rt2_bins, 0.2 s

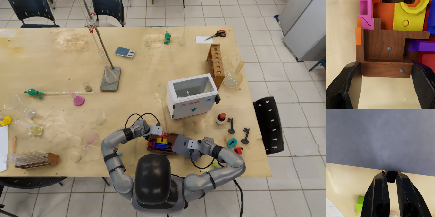R 198 -242 30, -4 -5 -100, 96 -27 -2, 11. L 297 60 35, -1 -23 -97, -100 9 0, 53. Camera -12 -25 1024, 44 1 -90, 0 -100 -1

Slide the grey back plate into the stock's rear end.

0 129 134 128 129 129 128 255 128 128 128 128 128 128 127
